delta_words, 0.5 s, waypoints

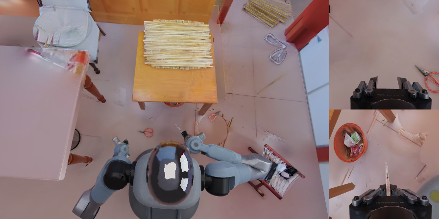R 137 1262 201, -12 93 36, 45 37 -81, 8. L -336 1445 161, -20 94 28, 82 1 57, 45. Camera 1706, 0 96 29, 100 0 0

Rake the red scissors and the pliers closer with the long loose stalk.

R right 64 up 7 away 17 tipaway 1 cw 11 close 8 L left 1 up 1 tipaway 0 close 1
